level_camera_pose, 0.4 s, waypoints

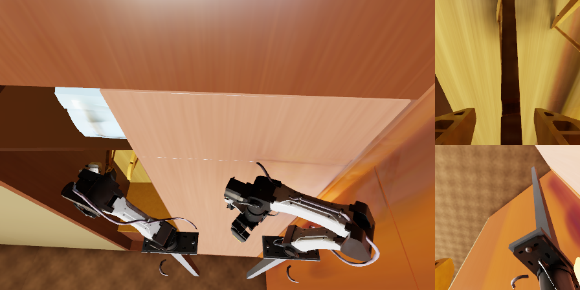R 113 838 213, -4 99 -14, 67 14 73, 94. L -486 916 476, 7 18 98, 100 0 -7, 45. Camera 985, 0 84 54, 100 0 0
R528710303496599486567514573094 L379729369507518598600500493045

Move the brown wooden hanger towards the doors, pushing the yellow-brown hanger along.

R528709303496599486567514573094 L379735372508520598600499492045
